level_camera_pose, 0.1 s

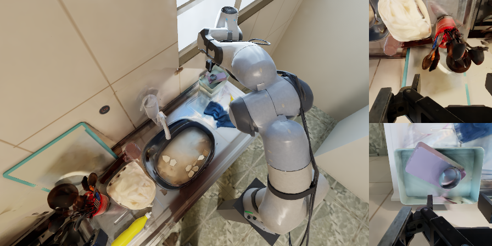R 170 786 744, -3 100 4, -73 1 -69, 66. L -272 564 -81, -33 87 36, -73 0 -68, 88. Camera 1007, 0 90 44, 100 0 0
R543697436497600504427501431066 L432641230467587536427500432088

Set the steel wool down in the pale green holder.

R544701435497600504427501431066
